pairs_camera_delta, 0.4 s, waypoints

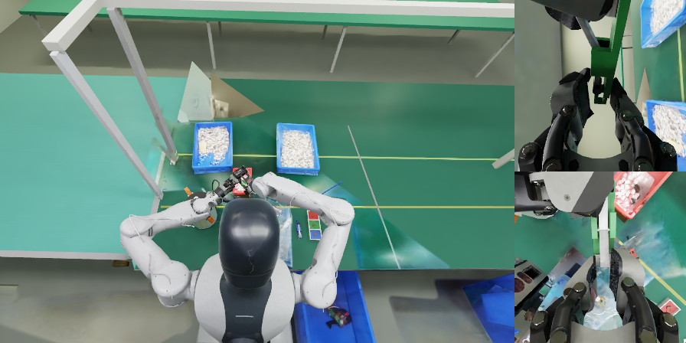R -47 90 1227, -36 14 92, 73 -57 37, 15. L -104 39 1255, 71 -59 39, -6 50 87, 19. Camera 1408, 2 -55 -84

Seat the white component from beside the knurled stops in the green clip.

R: position x=+2 y=+0 z=+1 rotation rx=+0.0 ry=-0.1 rz=-0.3 grip=+21 | L: position x=+0 y=+0 z=+0 rotation rx=-0.2 ry=-0.2 rz=-0.1 grip=-13
